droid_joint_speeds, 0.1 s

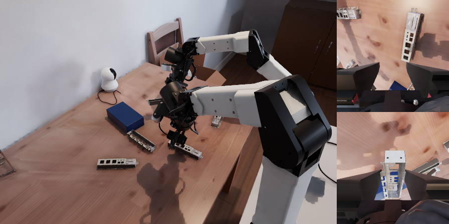R joints 12 147 133 -62 -36 -33, 510 -88 73, 8 63 -77, -78 52 35, 35. L joints -25 97 68 -32 18 -35, 349 84 107, 27 -46 -84, -4 87 -49, 51. Camera 92 581 628, 42 -66 -62, -85 -53 0

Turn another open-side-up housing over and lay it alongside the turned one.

[-0.01, -0.36, -0.69, 0.40, -0.47, 0.52, 1.00, 0.16, -0.07, -0.24, 0.52, 0.47, -0.16, 0.41]
